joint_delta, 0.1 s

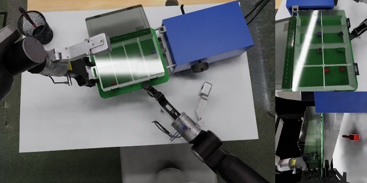R joints -14 5 -38 -85 85 -2 19, 347 111 88, 76 65 0, -1 0 -100, 8. L joints 77 117 -46 -93 -47 13 -44, 394 273 110, 8 -42 -90, -98 -20 1, 48. Camera 204 146 816, 17 -1 -98, -6 -100 0

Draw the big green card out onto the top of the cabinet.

R500501500498500501499492 L500499500498501500502481
